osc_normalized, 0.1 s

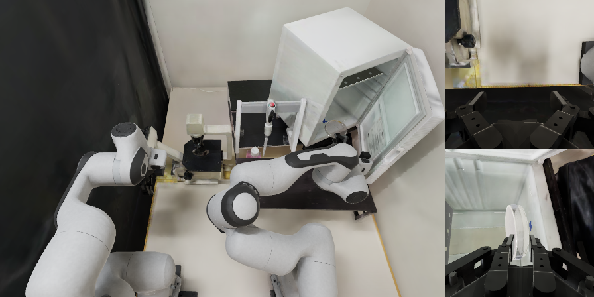R 502 -502 312, 94 -17 -29, -28 5 -96, 20. L 320 276 314, -3 1 -100, -100 3 3, 85. Camera -105 -15 1177, 55 1 -83, -2 -100 -3

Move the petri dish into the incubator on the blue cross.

[0.000, 0.000, 0.000, 0.000, 0.000, 0.000, 0.76, 0.000, 0.000, 0.000, 0.000, 0.000, 0.000, -1.00]
